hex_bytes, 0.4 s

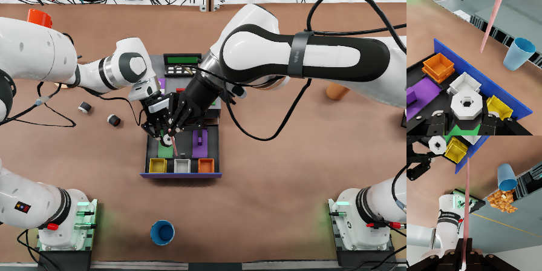R -89 647 260, -59 64 -49, 64 0 -77, 7. L -134 889 322, 30 64 -70, -79 -25 -56, 40. Camera 1033, -1 93 36, 100 1 0

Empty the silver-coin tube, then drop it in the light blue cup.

85080783580880E7F9FFF8A0843A287608FAA43FE7
